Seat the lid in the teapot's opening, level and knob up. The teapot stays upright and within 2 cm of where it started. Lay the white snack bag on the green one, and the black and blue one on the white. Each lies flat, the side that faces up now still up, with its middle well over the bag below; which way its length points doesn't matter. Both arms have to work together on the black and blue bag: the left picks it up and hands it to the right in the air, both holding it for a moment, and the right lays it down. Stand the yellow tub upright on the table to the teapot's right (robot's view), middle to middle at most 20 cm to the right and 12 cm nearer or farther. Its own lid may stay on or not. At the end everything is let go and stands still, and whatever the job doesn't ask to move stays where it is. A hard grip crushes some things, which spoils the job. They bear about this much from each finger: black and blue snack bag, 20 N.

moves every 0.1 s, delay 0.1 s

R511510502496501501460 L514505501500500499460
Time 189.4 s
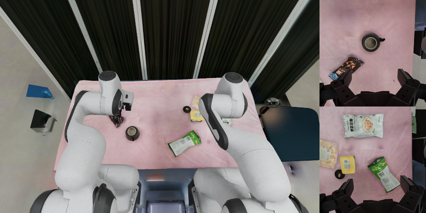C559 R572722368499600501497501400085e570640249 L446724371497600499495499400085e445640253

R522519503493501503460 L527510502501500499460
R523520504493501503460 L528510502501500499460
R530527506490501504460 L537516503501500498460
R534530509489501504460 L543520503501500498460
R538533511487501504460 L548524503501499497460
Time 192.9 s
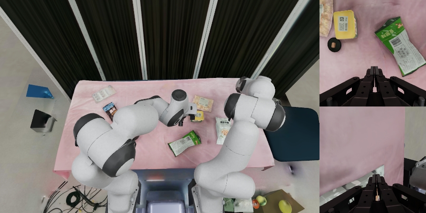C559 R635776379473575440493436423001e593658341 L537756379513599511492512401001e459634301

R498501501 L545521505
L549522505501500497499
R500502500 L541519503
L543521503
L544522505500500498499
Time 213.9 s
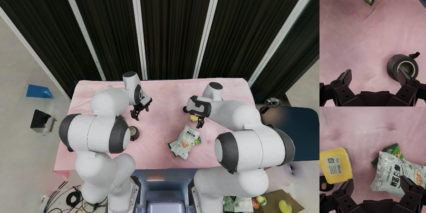C559 R561766384490599491489490401085e570632295 L470763393512597477436490424085e448635309

R513506520508492490500 L460505505492507500500
R514511523505493492500 L458505505491507499500
R516515528503495494500 L456506506490508500500
R518518537502495494500 L450505507490510501500
R517516531501496494500 L460504505491507500500e478510520
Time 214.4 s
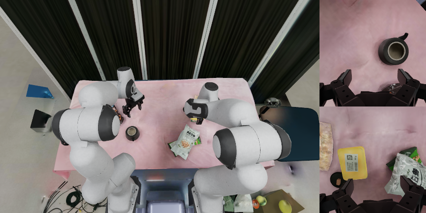C559 R561768392495600500494499400085e569633299 L457764397507595470431483430085e440637317

R519518529499496495500 L460506506491507499500
R520519527499497495500 L457508506491509500500
R522519528499497496500 L454509507490511501500
R522514522499498496500 L452512509491508501500
R522509515499497496500 L452516511493505500500
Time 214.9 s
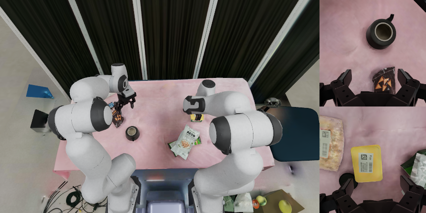C559 R561774402496600500495500400085e569636311 L441766403502593462425476438085e430643326

R521505508499497496500 L452519512494504499500
R520501504500497495500 L454521510495503498500
R520499502500497495500 L458520508496503498500
R520499501500497495500 L463518506496503498500
R517499501500498496500 L468514504497503499500
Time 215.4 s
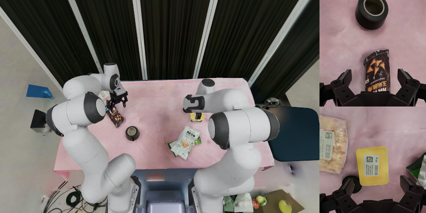C559 R563775404498600500496500400085e569637315 L427775409502592460425475439085e422650334

R512499500 L476508501497503499500
R505500500 L479505499497503499500
L481503498497503499500
R498500499 L481502497497503500500
R498500499 L482501496497503500500
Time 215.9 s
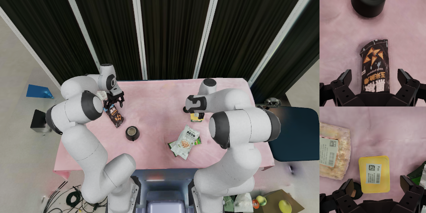C559 R567775404500600500497500400085e569637315 L421779413502592460425475439085e418654337

R498500499 L483501495497503500500
R498500499 L483501495497503499500
R498500499 L483501495497503499500
R498500499 L484500494497503499500
R498500499 L486499493497503499500
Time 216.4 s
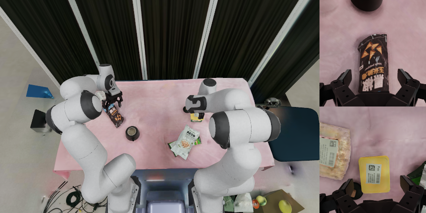C559 R567775404500600500497500400085e569637315 L418781414502592460425475439085e417656339

R498500499 L489497492497503500500
L490496492497503500500
L491495491497503500500
L491495491497503500500
L491496492498502500500
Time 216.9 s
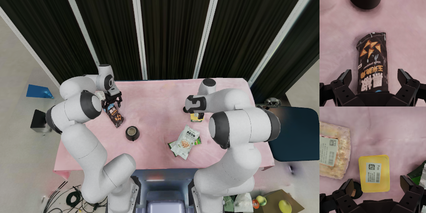C559 R566775404500600500497500400085e569637315 L417781413502591459424475440085e416657339

L493496494
L496496496
L498496497
L500496498
L500496498
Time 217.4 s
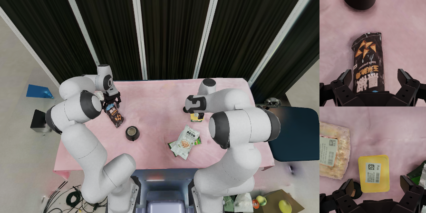C559 R566775404500600500497500400085e569637315 L415781412501591458423474442085e416657339

L500497498
L500498498
L501499498
L501501497
L502501497
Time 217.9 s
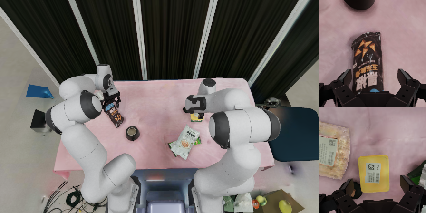C559 R566775404500600500497500400085e569637315 L415780413501591458423474442085e416656339

L502501497
L501501498
hold
hold
hold
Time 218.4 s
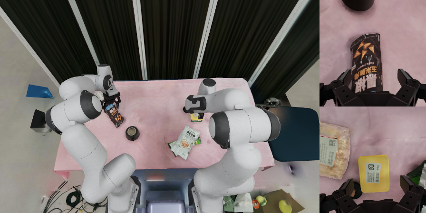C559 R566775404500600500497500400085e569637315 L415780411501591458423473442085e416656338

L502500502
L502500502
L502501502
L501501502
hold
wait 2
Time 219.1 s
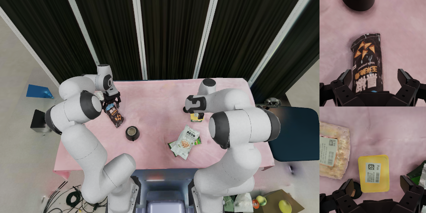C559 R566775404500600500497500400085e569637315 L415780412501591458423474442085e416656338

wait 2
R499508502
R498517504
R497525506
R497532508
R497534509
R498532509
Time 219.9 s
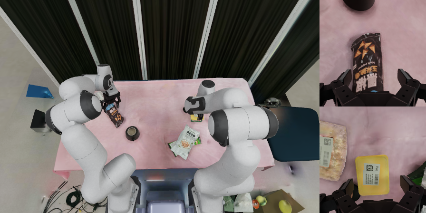C559 R566781403500600499497499400085e569639319 L415780412501591458423474442085e416656338

R499529509
R499526508
R500525508
R500524507
R500519507
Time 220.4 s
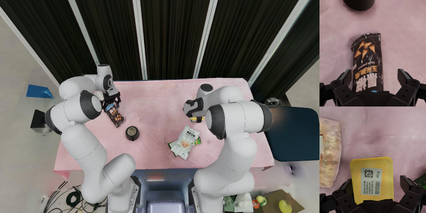C559 R565789403500600498497498400085e569642325 L415780412501591458423474442085e416656338

R500513507
R500508508
R500505508
R500504508502500500465
R500504507502500500465
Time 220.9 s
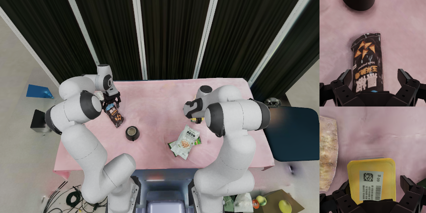C559 R565791403500600498497498400084e569644327 L415780412501591458423474442085e416656338

R500505506501500500468
R500505503501500500482
R500504502500500500486
R500501502500500500486
R500501501500500500486
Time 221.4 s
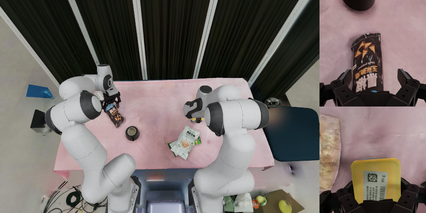C559 R565792405500600500497500400064e569644328 L415780412501591458423474442085e416656338

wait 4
R500489500
R500478500
R500465499
R500454498
R500444495
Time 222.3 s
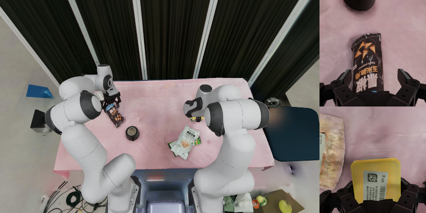C559 R565789407500600500497500400064e569643326 L415780412501591458423474441085e416656338

R500439493
R500441490
R500444489
R500459488
R500472488
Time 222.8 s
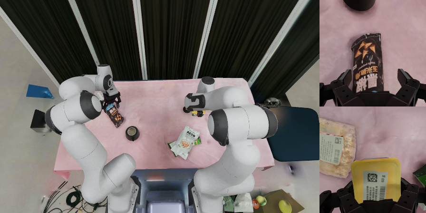C559 R565773408500600501497501400064e569638317 L415780412501591458423474441085e416656338

R499483488
R499489488
R499491488
R499490489
R499491492
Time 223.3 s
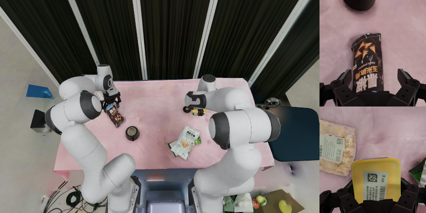C559 R565771407500600500497500400064e569637314 L415780412501591458423474441085e416656338

R499493494
R499496496
hold
R499502500
R499503502
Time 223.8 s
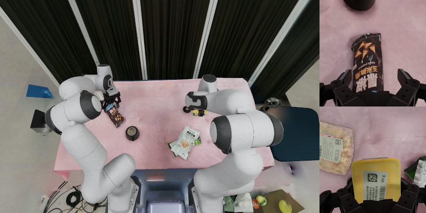C559 R566768404501600500497500400064e569636310 L415780412501591458423474441085e416656338

R499503503
R499502503
R499502503
R500502503
R500502503
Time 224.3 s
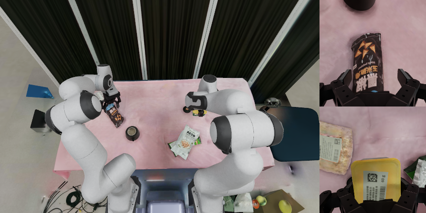C559 R565768404500600500496500400064e569636310 L415780412501591458423474441085e416656338

R500502503
R500502503
R486502498500502500490
R472502493500505500490
R471501493500505500490
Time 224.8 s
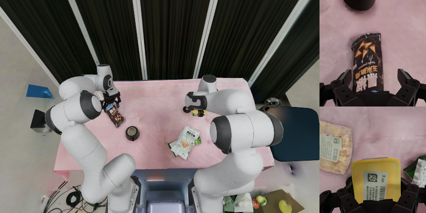C559 R563769404500600499496499400064e569636310 L415780412501591458423474441085e416656338

R463501488501507500490
R460500484501508499490
R457500481501510499490
R466498483501508499490
R466496482502508499490
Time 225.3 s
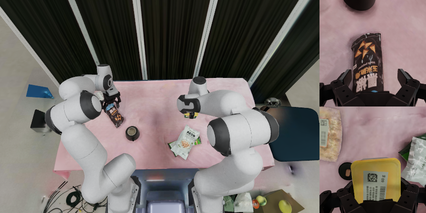C559 R548770400499600498489498401064e566636310 L415780412501591458423474441085e416656338

R466495482502509499490
R462494480503510499490
R469494482503508499490
R467493481503508499490
R466493481503509499490
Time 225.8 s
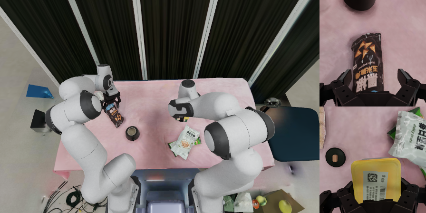C559 R534771395500600497482497402064e563636309 L415780412501591458423474441085e416656338

R462493480503510499490
R469494483503508499490
R468494482503508499490
R467494482503509499490
R463494481503510499490
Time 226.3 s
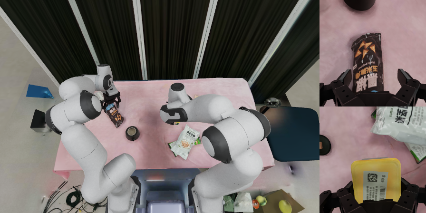C559 R521770390500600497474497403064e561635307 L415780412501591458423474441085e416656338

R470494484503508499490
R468494485503508499490
R467494486503509499490
R462495486503510499490
R468495489503508499490
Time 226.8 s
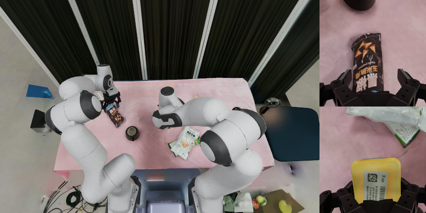C559 R508770383499600498465498406064e558635306 L415780412501591458423474441085e416656338

R466499489502508499490
R465503490502508499490
R467505492502508499490
R474517495502506498490
R482527499502504498490
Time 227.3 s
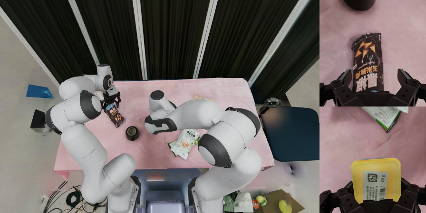C559 R494770377498600498457497410064e555636307 L415780412501591458423474441085e416656338

R491536503502502498490
R497541505502502498490
R499532506502501498490
R501528507503501498490
R501523509503501498490
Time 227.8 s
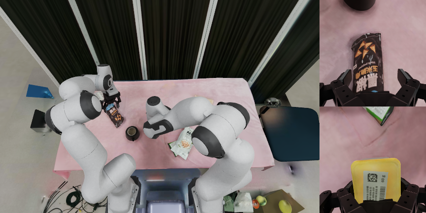C559 R491782375498600496455496411064e551640315 L415780412501591458423474441085e416656338

R501520509504501498490
R501517508504500498490
R500515507504500498490
R500513506504500498490
R500512506504501498490
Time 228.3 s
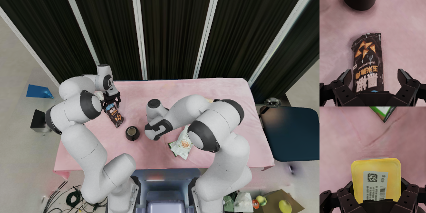C559 R491788376499600497455496411064e549643320 L415780412501591458423474441085e416656338

R501511506503501498490
R501511506503500498490
R501511507503500498490
R500508507504500498490
R500506507504500498490
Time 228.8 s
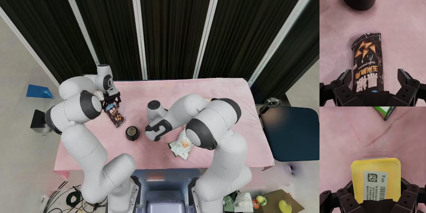C559 R491791376499600496455496411064e548644323 L415780412501591458423474441085e416656338

R500503506504500499490
R500502506504500499490
R501502506504500499490
R501502505503500498490
R501501504503500498490
